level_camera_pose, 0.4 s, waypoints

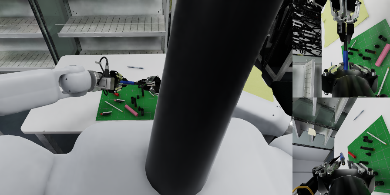R -44 550 620, -79 32 52, 37 93 0, 28. L -104 569 654, 45 61 65, -11 76 -64, 15. Camera 688, -2 71 70, 100 3 0
R489638405421532552537593500028 L474642413545561565489576436015

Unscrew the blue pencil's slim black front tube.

R489638405418530549535593503000 L474642414546561565489576436000
